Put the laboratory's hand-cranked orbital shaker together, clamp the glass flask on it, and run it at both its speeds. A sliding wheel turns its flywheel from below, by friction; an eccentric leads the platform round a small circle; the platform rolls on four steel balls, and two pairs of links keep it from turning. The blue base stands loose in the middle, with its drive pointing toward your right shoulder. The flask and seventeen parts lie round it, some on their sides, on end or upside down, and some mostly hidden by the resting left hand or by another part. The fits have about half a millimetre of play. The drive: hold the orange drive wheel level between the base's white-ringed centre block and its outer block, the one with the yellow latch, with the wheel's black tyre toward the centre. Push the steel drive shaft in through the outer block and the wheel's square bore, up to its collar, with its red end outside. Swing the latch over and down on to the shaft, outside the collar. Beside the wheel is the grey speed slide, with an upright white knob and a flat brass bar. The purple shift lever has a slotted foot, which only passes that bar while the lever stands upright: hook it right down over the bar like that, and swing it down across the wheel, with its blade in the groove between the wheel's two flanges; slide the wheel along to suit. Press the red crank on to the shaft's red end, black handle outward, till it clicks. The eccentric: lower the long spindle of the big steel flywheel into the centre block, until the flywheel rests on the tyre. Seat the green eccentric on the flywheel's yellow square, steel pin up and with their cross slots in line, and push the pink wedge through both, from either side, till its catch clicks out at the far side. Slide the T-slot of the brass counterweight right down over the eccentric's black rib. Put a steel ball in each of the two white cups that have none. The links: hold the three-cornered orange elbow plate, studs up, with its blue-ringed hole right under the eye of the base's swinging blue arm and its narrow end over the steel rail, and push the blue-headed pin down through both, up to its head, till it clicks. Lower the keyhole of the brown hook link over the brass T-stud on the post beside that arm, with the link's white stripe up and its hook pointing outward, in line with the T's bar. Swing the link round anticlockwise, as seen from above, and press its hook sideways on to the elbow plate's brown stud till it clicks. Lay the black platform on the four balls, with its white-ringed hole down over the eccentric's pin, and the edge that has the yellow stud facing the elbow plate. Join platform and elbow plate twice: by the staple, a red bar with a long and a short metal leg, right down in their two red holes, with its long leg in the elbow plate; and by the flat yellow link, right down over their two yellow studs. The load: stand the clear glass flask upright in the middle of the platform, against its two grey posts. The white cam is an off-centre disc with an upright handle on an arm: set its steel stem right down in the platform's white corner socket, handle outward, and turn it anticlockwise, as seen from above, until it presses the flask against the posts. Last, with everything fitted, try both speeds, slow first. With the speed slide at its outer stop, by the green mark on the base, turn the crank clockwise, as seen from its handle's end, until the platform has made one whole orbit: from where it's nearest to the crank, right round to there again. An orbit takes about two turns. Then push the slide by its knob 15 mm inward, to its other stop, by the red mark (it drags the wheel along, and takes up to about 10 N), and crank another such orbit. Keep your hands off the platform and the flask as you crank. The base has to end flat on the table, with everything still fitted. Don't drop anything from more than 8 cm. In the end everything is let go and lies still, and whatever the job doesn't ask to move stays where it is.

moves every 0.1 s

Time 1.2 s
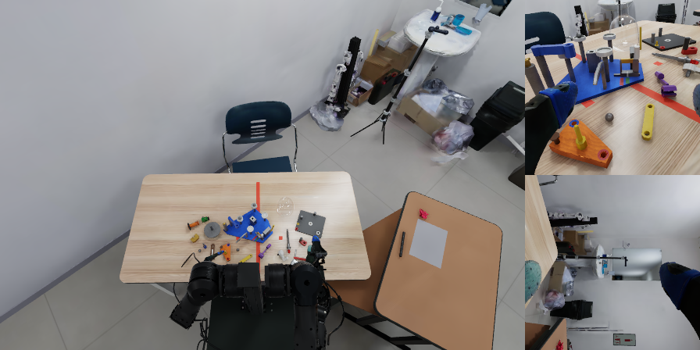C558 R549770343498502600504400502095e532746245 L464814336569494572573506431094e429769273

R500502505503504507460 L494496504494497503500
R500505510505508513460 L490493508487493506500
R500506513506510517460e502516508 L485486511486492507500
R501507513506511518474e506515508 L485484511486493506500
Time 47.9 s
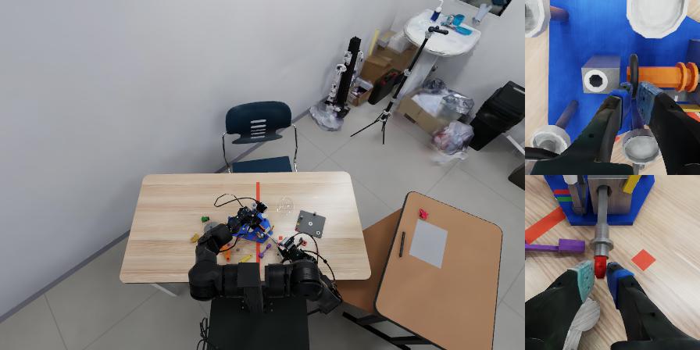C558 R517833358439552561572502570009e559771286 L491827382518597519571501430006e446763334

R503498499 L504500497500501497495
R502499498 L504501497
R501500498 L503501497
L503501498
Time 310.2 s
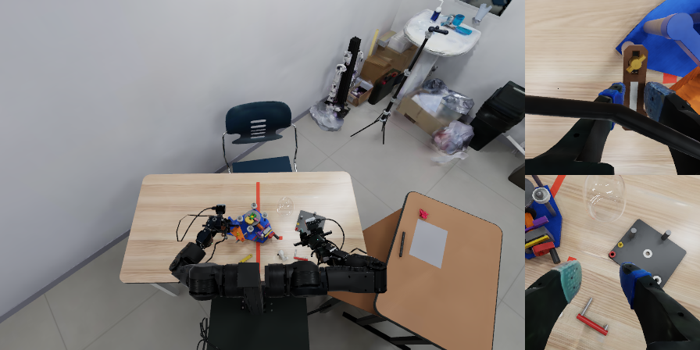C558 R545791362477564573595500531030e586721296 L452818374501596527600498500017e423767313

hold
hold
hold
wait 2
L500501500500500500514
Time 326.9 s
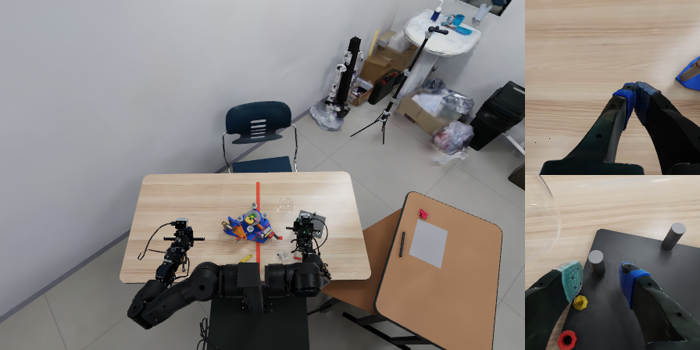C558 R550835393509549587599502489029e551774306 L419788363501563577600500498000e406739273

R499503505
R499503504
R500503504
R498502503500499499472
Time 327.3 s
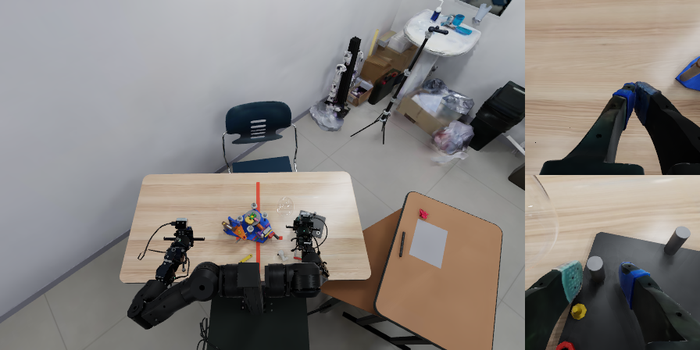C558 R550836395509549587599502489022e550774309 L419788363501563577600500498000e406739273

R499501501500499499472
R498501500499499499484
R499501500499499499489
R499500500500499499489
R499500500500499499489
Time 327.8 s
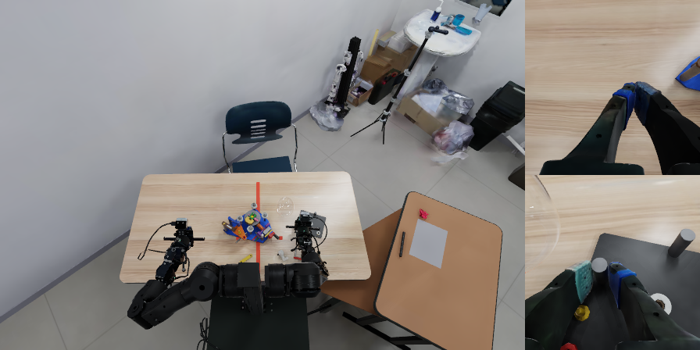C558 R550836395508549587599502490012e550774309 L419788363501563577600500498000e406739273

hold
hold
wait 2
R504489494499500500490
R508479488498500500490
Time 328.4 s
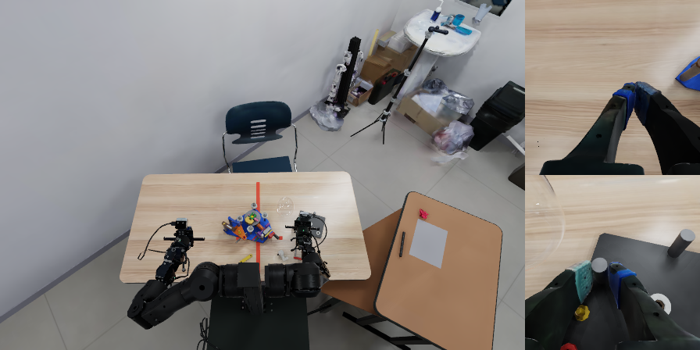C558 R550834393507551585600501492012e553773306 L419788363501563577600500498000e406739273

R506465481500491500490
R502457478502484501490
R491453478503480501490
R480453479503480501490
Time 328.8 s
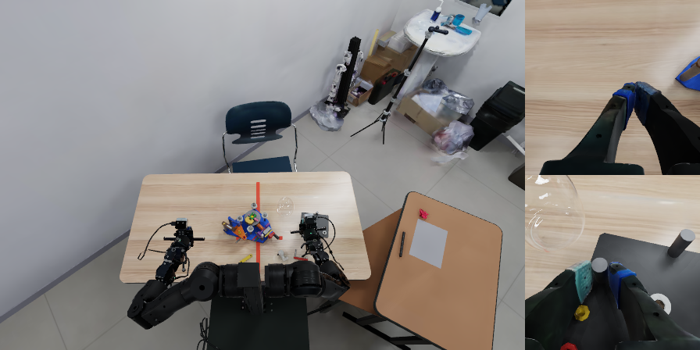C558 R549819385489551585599500513012e567765295 L419788363501563577600500498000e406739273

R468456480502480501490
R464458481502481501490
R457463485501481501490e510488493
R454467488501482501490e504495498
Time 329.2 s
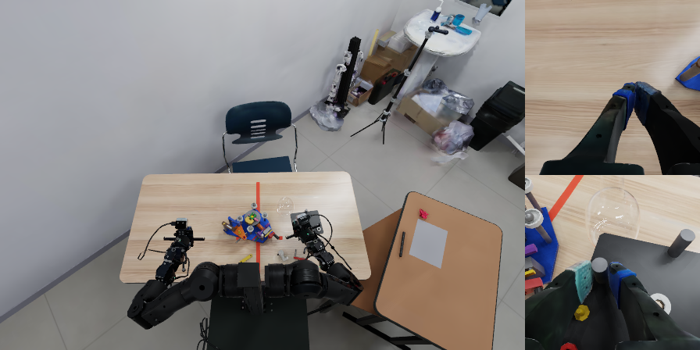C558 R535805378467551579593501538012e574758292 L419788363501563577600500498000e406739273

R456473494502485501490
R460480496501487501490
R465483499502489500490
R463485501502489501490
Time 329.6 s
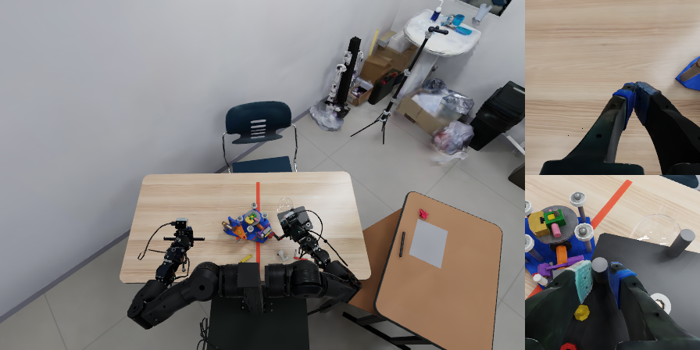C558 R520799376454551573585500553012e573759294 L419788363501563577600500498000e406739273

R461487502502489501490
R461488503501489502490
R461491505501489502490
R461494507502489501490
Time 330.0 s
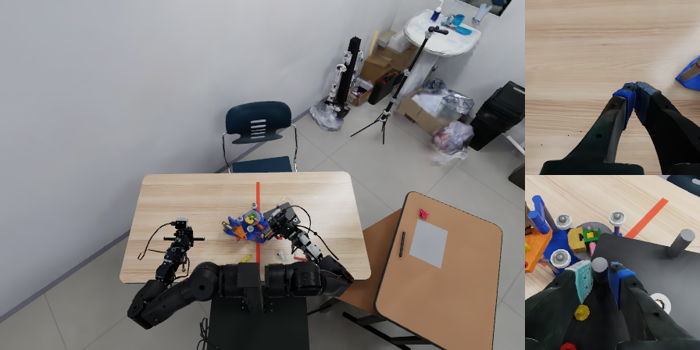C558 R505796377443551565576501566012e568764301 L419788363501563577600500498000e406739273

R464497507502490500490
R464500508501490501490e476515518
R464503510501491501490e474514519
R465506510500491501490
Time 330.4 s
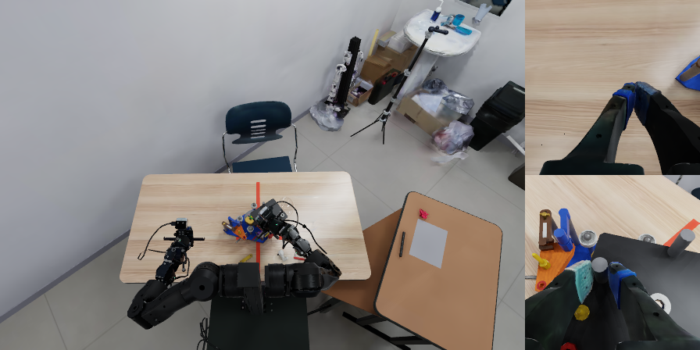C558 R491798379435550556566501575012e559769308 L419788363501563577600500498000e406739273

R468508512500491500490
R472510512501492501490
R476508511501494501490
R481507509500495501490
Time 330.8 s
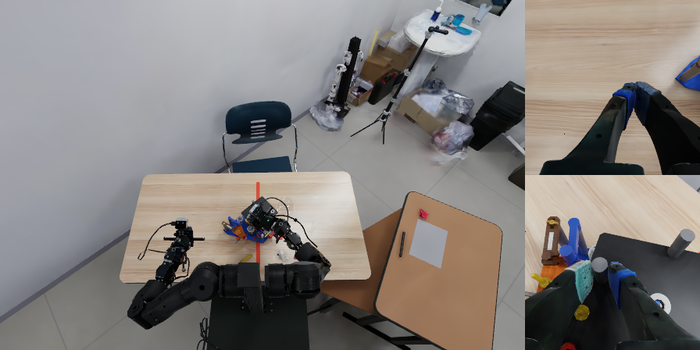C558 R481803383429551549557501582012e552771315 L419788363501563577600500498000e406739273

R487502506501497501490
R492503505501498501490
R494506504
R494507503
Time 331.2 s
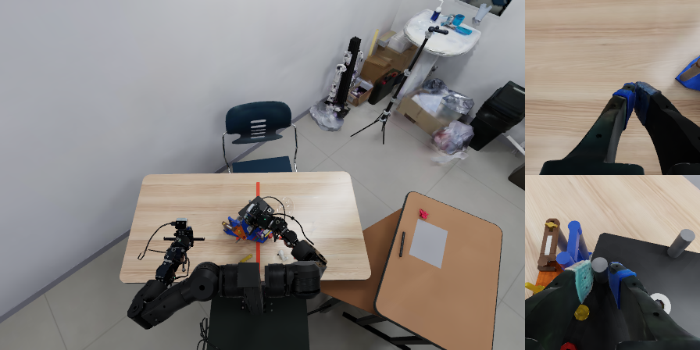C558 R478806384428551548555500583012e549771318 L419788363501563577600500498000e406739273

R494505503500499501490
R494503503501498502490
R495502503
R495503503
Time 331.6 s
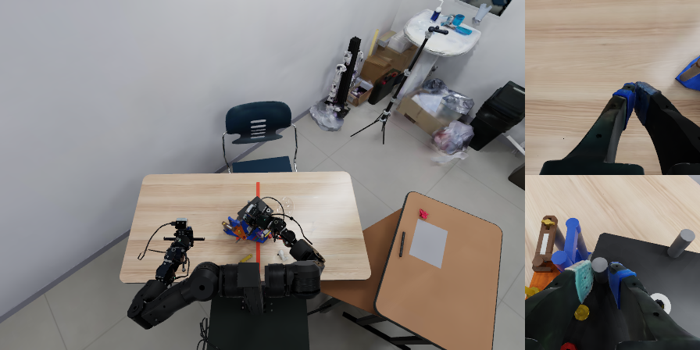C558 R477809385427551547554500584012e547771319 L419788363501563577600500498000e406739273

R495503502500499501490
R496499502
R497497502
R497496501
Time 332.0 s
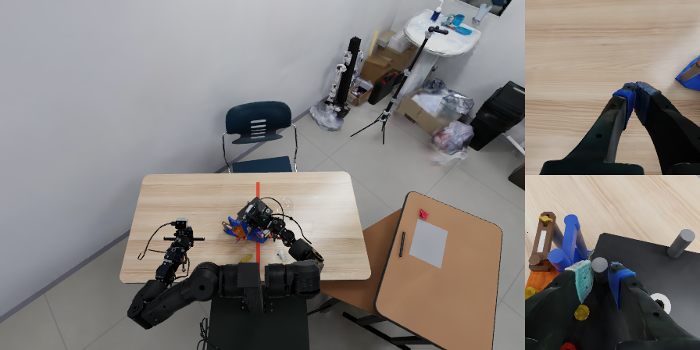C558 R476810385427551546554501584012e546771319 L419788363501563577600500498000e406739273

R497496501
R497496501
R497496501
R498497501
R499498501
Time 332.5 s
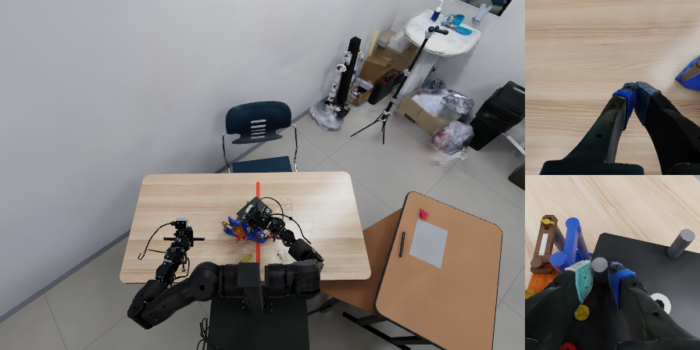C558 R475809385427550546553501584012e546771319 L419788363501563577600500498000e406739273

hold
hold
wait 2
R498501499500499501490
R495503499501499502490
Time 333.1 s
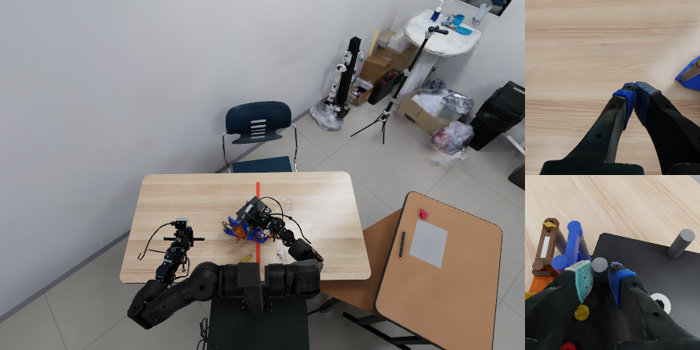C558 R475809385426549546553501585012e546771319 L419788363501563577600500498000e406739273

R496503499
R499506499
R501508500
R501507500
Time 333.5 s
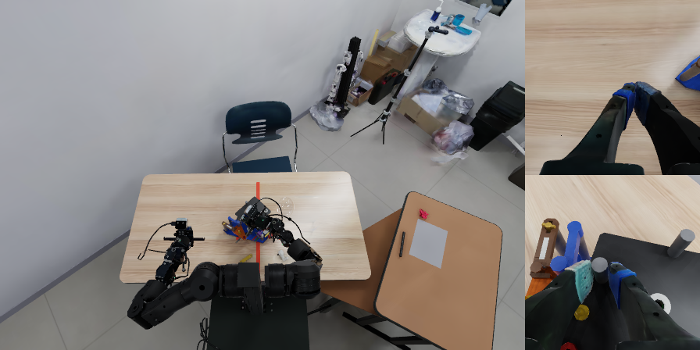C558 R474811385425548546553501585012e545772319 L419788363501563577600500498000e406739273

R501504499
hold
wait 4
R500502499
R499503499
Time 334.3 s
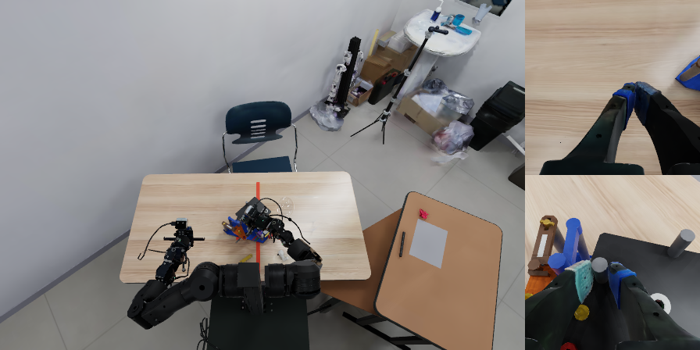C558 R474811385425548546553500585012e544772319 L419788363501563577600500498000e406739273

R500503499
R500503499
R500504500
R501507500
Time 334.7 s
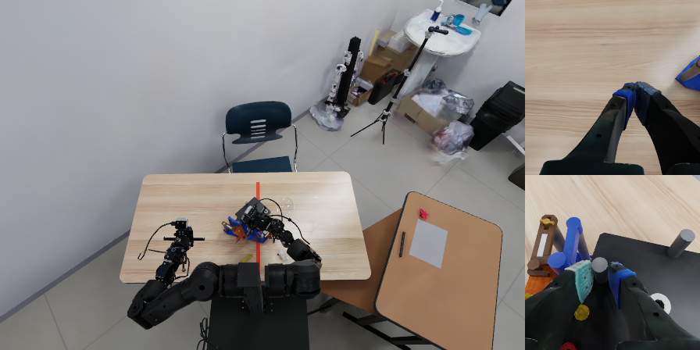C558 R474812385425548546553500585012e544772319 L419788363501563577600500498000e406739273

R500508499
R500507499
R500505499
R500503499
